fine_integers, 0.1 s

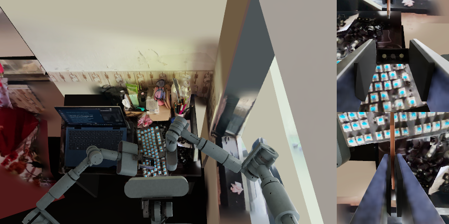R 464 -44 135, 0 1 -100, 100 1 0, 3. L 459 54 119, -1 -81 -59, -100 0 1, 35. Camera 52 -25 1397, 48 -1 -88, -3 -100 0
46375,-4401,13535,-22109,-22240,-166,304,45855,5383,11856,16623,-16492,8269,3528

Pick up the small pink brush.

45849,-9185,6720,-22188,-22237,10,0,45855,5383,11856,16623,-16492,8269,2928
